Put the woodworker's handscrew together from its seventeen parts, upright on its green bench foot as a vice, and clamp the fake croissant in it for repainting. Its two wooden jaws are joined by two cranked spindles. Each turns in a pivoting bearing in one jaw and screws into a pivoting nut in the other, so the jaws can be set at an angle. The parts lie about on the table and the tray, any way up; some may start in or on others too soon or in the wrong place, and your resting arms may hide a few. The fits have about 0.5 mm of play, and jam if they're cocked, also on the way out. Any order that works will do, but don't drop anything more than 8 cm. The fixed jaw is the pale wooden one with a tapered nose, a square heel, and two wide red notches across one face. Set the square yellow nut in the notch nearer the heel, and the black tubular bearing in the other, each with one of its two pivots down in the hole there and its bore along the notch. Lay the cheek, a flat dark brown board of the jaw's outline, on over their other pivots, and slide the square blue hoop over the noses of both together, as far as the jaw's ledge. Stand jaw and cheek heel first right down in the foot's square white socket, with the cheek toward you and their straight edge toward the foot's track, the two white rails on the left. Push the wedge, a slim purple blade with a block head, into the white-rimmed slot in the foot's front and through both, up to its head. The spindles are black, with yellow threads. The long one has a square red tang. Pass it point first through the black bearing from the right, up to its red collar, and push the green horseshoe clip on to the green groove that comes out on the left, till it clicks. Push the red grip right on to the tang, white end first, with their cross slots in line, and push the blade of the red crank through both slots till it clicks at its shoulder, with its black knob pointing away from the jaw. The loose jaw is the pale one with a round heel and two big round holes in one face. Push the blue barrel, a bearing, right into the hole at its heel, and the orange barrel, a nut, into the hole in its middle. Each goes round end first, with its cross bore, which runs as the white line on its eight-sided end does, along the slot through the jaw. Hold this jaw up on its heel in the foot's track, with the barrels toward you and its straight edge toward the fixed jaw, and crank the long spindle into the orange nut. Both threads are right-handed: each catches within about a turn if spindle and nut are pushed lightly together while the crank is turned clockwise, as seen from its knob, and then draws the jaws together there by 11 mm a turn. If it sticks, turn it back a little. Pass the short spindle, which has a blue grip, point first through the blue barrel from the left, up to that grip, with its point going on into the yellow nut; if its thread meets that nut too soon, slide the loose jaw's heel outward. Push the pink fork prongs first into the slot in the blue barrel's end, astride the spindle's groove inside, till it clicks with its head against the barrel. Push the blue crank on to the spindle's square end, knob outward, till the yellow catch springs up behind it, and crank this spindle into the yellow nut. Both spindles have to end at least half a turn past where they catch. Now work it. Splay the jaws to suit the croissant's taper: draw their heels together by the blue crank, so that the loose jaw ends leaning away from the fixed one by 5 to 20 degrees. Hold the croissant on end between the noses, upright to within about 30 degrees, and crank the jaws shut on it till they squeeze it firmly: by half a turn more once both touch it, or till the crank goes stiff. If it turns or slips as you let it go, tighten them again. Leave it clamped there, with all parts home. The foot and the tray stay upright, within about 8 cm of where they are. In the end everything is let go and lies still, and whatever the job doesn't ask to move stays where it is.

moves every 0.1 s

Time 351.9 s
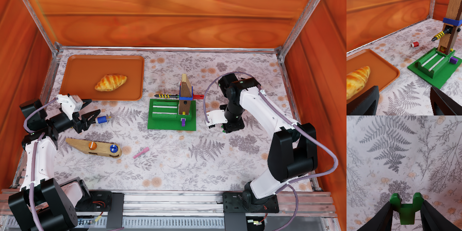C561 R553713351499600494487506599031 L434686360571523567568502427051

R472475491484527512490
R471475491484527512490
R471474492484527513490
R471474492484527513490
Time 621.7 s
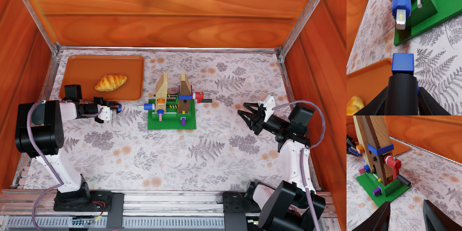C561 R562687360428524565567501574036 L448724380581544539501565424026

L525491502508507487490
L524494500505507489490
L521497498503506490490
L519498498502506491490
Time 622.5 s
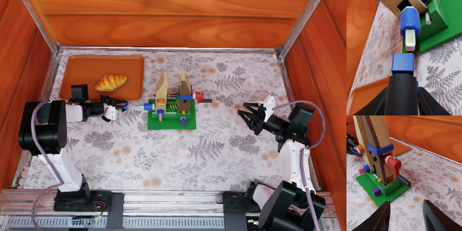C561 R562687360428524565567501574036 L455722381584538539502569428026

L514501496500504493490
L511502496500504494490
L508503496500504494490
L507502497500504495490
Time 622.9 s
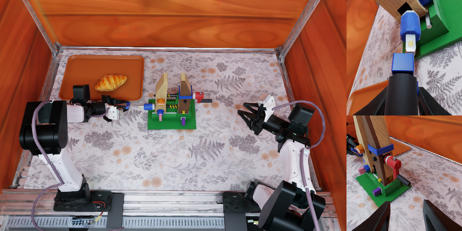C561 R562687360428524565567501574036 L456722381585537539503569428026

L508502497500504495490
L508502497500504495490
L507501497501504495490
L505498497501503496490
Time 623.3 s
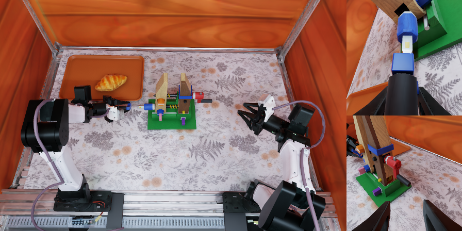C561 R562687360428524565567501574036 L457723381586535537503569427026

L503497498502502497490
L502497498
hold
hold
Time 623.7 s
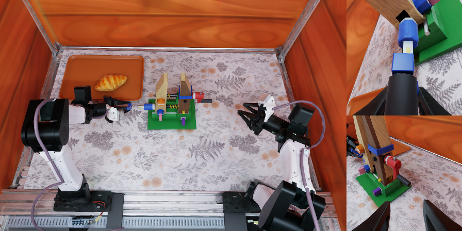C561 R562687360428524565567501574036 L458722380588532536504570428026

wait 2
L502501500
L505501500
L507501500
L507501501
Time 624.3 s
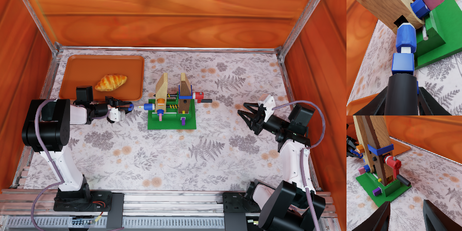C561 R562687360428524565567501574036 L460722379588532535503569428026

L506501502
L504501503
L501502504501497502490
L498502505501497502490
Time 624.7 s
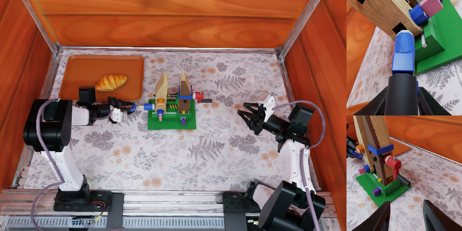C561 R562687360428524565567501574036 L462721379589531533503569428026

L497502505501497502490
L497502505501497503490
L497503505500497503490
L497502504500498502490
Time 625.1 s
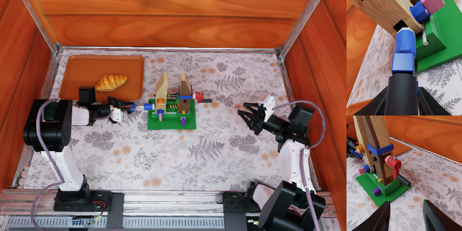C561 R562687360428524565567501574037 L462722379588531535504570428026

L498501503
L499501502
hold
hold
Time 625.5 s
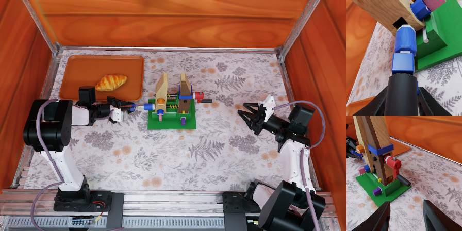C561 R562687360428524565567501574037 L462722380588532536504570428026

hold
L502500501
L505500502501500500490
L507500502
L507499502
L504498502
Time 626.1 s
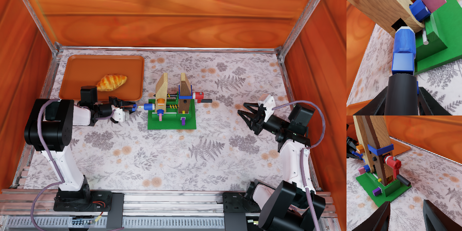C561 R562687360428524565567501574037 L463722380588533536503570428026

L501498502
L501499501
hold
hold
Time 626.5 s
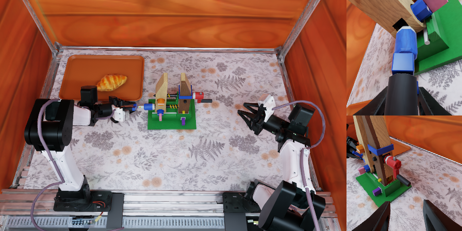C561 R562687360428524565567501574037 L463722380587532536503570429026

hold
hold
hold
hold
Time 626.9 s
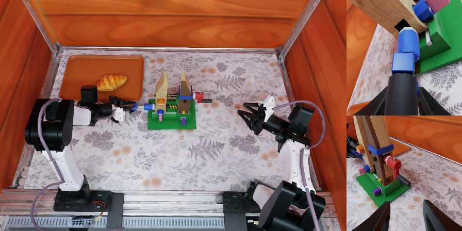C561 R562687360428524565567501574037 L463722380588532536504571429026

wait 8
L501501500499500500490
hold
hold
hold
hold
L503500500
L506499500501500499490
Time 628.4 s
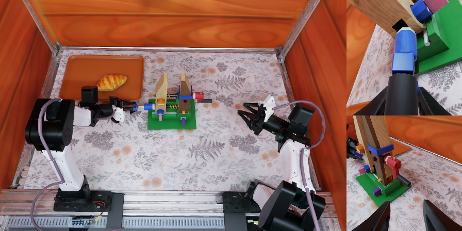C561 R562687360428524565567501574037 L464722380588532536504570428026

L509499501
L506499501
L503499502
hold
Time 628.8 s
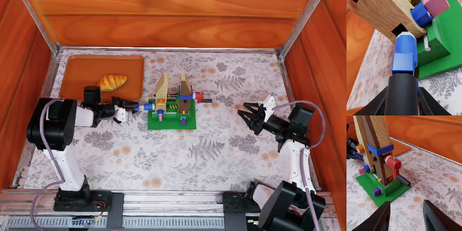C561 R562687360428524565567501574037 L466722380588532536504570429026

hold
hold
hold
L502499500
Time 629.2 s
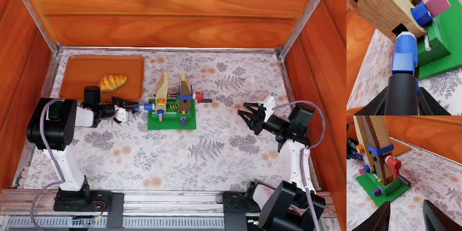C561 R562687360428524565567501574037 L466722380588531536504570429026

L505499500
L507499500
L508499501
L507499501
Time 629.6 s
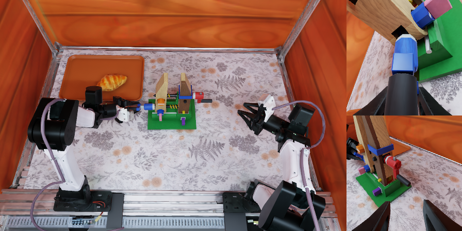C561 R562687360428524565567501574037 L467722380588532537504570429026

L509499500
L510499500
L508499500
L507499500
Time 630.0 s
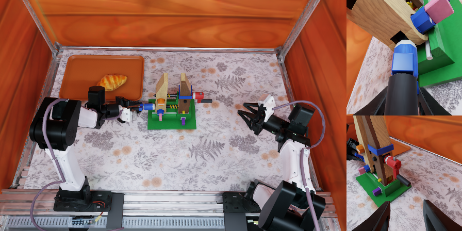C561 R562687360428524565567501574037 L470722380588532536504570429026

L507499500
L505499500
L504499500
L502499500
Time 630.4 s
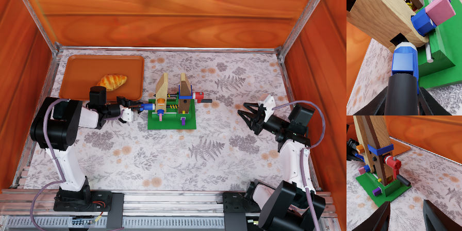C561 R562687360428524565567501574037 L471722380588532536504570429026

L502499500
L502499500
L502499500
L502499500
L502499500
L502499500
L502499500
L502499500
L502499500
L502499500
L502499500500501500528
L502499500500501500528
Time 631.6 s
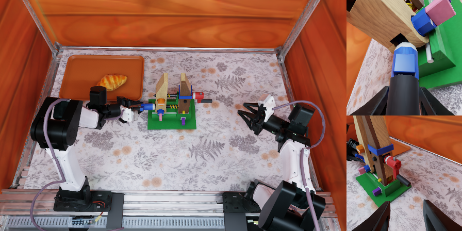C561 R562687360428524565567501574037 L472722380588531536504570429041

L501499500500501500524
L496499502
L496500503
L496500502
L496500502
L497500502
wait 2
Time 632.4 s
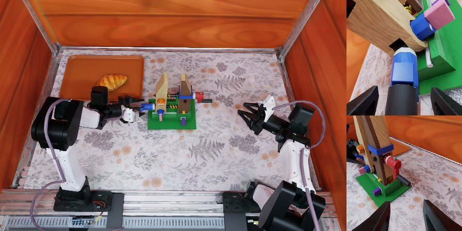C561 R562687360428524565567501574037 L473722380588531536503571429053

hold
hold
hold
hold
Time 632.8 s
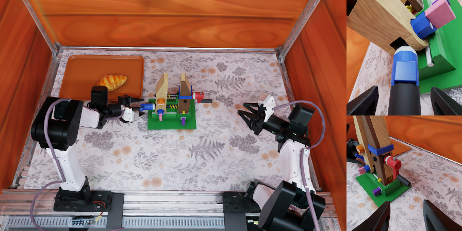C561 R562687360428524565567501574037 L472722380588532535504570429053

hold
hold
hold
R499501501502499498507 L496498498
R498503502504498497507 L491496496
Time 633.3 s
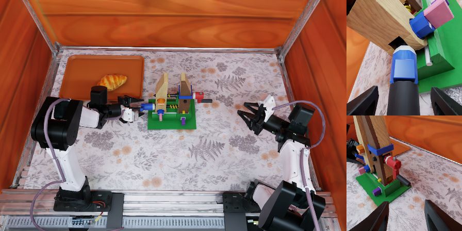C561 R562686360428524565567501574041 L472722380588532535503570428053

R497507504510496494500 L480493492499499500500
R496511506514494491500 L472489489498499501500
R494517507517492488500 L467488487495496501500
R491519506519490487500 L465490485491494501500
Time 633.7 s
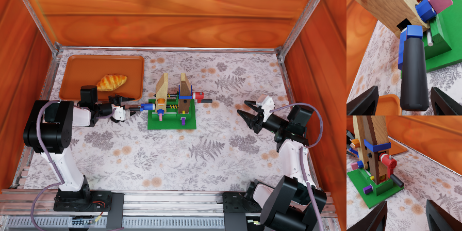C561 R563688362428522565564486576043 L462721380586534539507568427053

R489518506521489486500 L466498485485492502500
R490517506523488485500 L466505485480490502500
R489517505523488485500 L466506488478488503500
R488516504524487485500 L465504492478487503500
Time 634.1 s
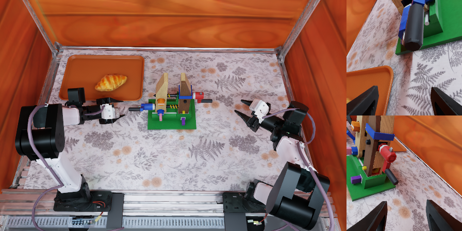C561 R561693366425520564554462575043 L450723378581542541515553417053

R487517503524487485500 L463503495479486505500
R487517503523487486500 L462504494478485505500
R488517503523487486500 L462506492477485506500
R487517502523487486500 L462506491477485506500
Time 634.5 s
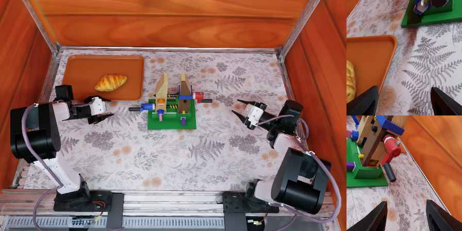C561 R560697368422518560539439569043 L437724379573552544527537411053

R487518502523487486500 L462506491476485505500
R487517502523487486500 L462508490475485505500
R487517502523487486500 L463510489474484504500
R488516503524487485500 L465514487472484503500
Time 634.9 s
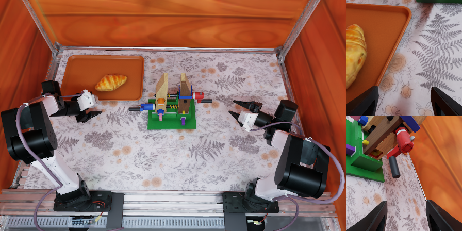C561 R558702370419518556523422558043 L424724380564563544539523411053

R487514504524487486500 L475507482475485499500
R486513506523488486500 L484497479480486496500
R482510508519490489500 L499482475488488491500
R479509509515491492500 L510468474496490488500
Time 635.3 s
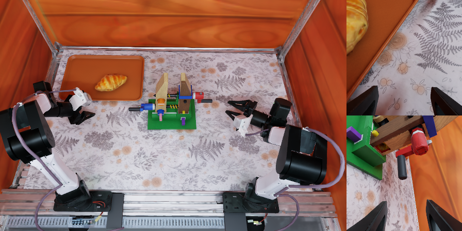C561 R554706372416517551507410543043 L418723377561567543551509414053

R481507509510494494500 L516463476501492488500
R485507510506497496500 L522459476504494485500
R488505510504499497500 L523460477505494482500
R489506510 L523462477505494482500
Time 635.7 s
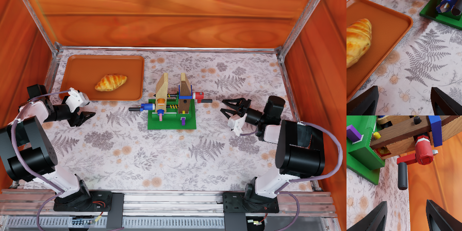C561 R550706374414516549502406535043 L422712371565557550557508418053

R492507507 L523459479507494482500
R495506506 L523456481508495482500
R497506504497501501500 L521457484509495483500
R497507503496501501500 L518462486509495484500
